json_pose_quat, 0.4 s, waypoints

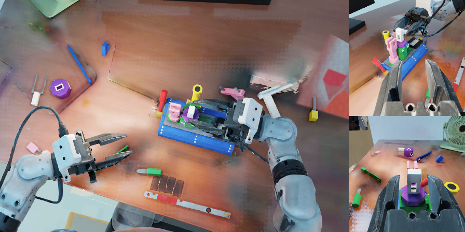R 304 15 118, 0 100 -5, 100 0 -1, 36. L 198 129 156, 55 -82 -16, -82 -57 6, 29. Camera 97 3 961, 22 6 -97, 26 -96 0
{"right": {"position": [0.304, 0.015, 0.118], "rotation": [0.491, -0.512, -0.511, -0.486], "gripper": 0.036}, "left": {"position": [0.198, 0.129, 0.156], "rotation": [0.321, 0.681, -0.337, 0.565], "gripper": 0.029}}

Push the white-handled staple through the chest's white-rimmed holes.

{"right": {"position": [0.276, -0.056, 0.141], "rotation": [0.425, -0.591, -0.474, -0.496], "gripper": 0.037}, "left": {"position": [0.210, 0.230, 0.109], "rotation": [0.192, 0.816, -0.190, 0.511], "gripper": 0.034}}
